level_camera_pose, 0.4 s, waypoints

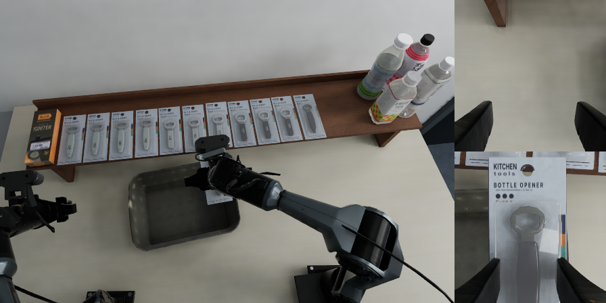R -15 713 291, -12 92 38, 98 4 20, 46. L -409 699 200, -5 90 43, 99 0 13, 67. Camera 902, 2 89 45, 100 -2 0
R496678323488592538598504520046 L398675300495590543599500513067

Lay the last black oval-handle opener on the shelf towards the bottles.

R513677331489592537598503520036 L399675300495590543599500513085
